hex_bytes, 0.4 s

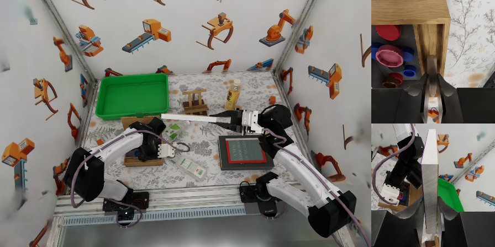R 80 587 378, -99 -15 -1, 8 -58 81, 17. L -211 888 359, -1 100 -1, 4 -1 -100, 11. Camera 950, -2 85 52, 100 2 0

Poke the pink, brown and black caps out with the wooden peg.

800800800800800800FFF7F881383C7F8801800F53
